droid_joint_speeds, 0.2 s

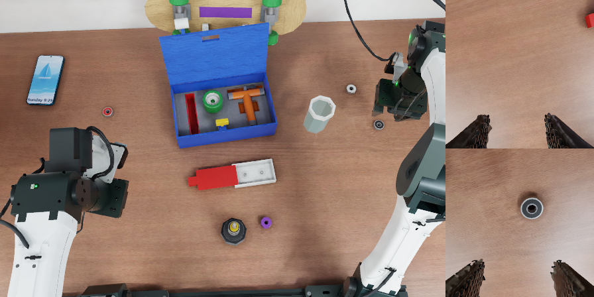R joints -17 127 111 -75 0 -2, 411 -374 95, 0 0 -100, -26 -97 0, 49. L joints 2 66 59 -70 4 15, 218 243 171, 24 -6 -97, -24 -97 0, 42. Camera 23 20 891, 37 0 -93, -3 -100 -1

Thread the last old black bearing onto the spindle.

[-0.06, 0.13, 0.05, 0.06, 0.00, 0.04, 0.46, 0.00, 0.00, 0.00, 0.00, 0.00, 0.00, 0.54]
